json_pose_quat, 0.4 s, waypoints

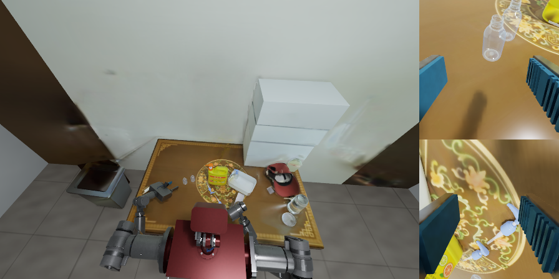R 354 -146 90, 40 8 -91, -87 35 -35, 45. L 457 296 89, 67 -52 -53, -56 -82 9, 63. Camera -114 -7 1245, 68 4 -73, 8 -100 1
{"right": {"position": [0.354, -0.146, 0.090], "rotation": [0.190, -0.566, 0.798, -0.085], "gripper": 0.045}, "left": {"position": [0.457, 0.296, 0.089], "rotation": [0.180, 0.842, -0.236, 0.450], "gripper": 0.063}}

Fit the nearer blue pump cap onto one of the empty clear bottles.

{"right": {"position": [0.369, -0.091, 0.077], "rotation": [0.122, -0.393, 0.911, -0.002], "gripper": 0.044}, "left": {"position": [0.475, 0.272, 0.068], "rotation": [0.222, 0.765, -0.283, 0.534]}}
